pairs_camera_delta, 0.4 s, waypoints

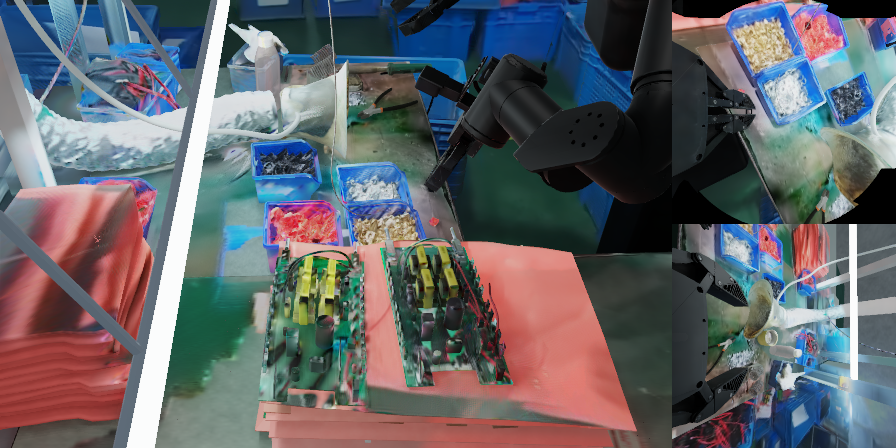R 111 -415 1389, -81 49 33, -8 -64 76, 108. L 181 -79 1243, -37 61 70, 37 -60 71, 12. Camera 800, 0 -77 -64

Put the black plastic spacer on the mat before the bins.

L: position x=+8 y=+18 z=+13 rotation rx=-0.1 ry=+0.7 rz=+0.2 grip=-12
